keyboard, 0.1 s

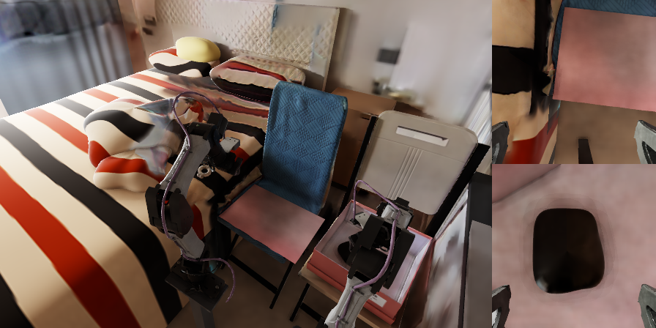R 420 795 564, -11 95 30, 93 0 36, 90. L -72 591 754, 24 87 43, 87 1 -50, 90. Camera 911, 0 60 80, 100 0 0

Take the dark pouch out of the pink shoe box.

R> f2 w1
